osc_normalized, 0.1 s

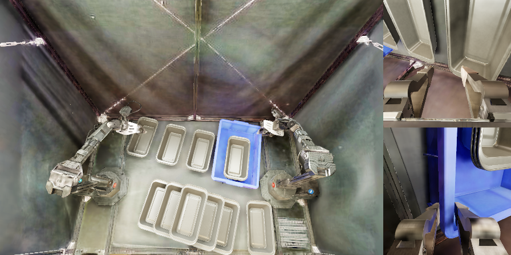R 306 -383 82, 14 48 -86, 14 85 50, 18. L 276 300 146, 29 -55 -78, 25 83 -49, 41. Camera -237 15 1239, 44 0 -90, 2 -100 1

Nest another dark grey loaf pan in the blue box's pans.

[0.000, 0.000, 0.000, 0.000, 0.000, 0.000, 1.00, 0.028, 0.117, -0.087, 0.002, -0.005, -0.002, -0.46]
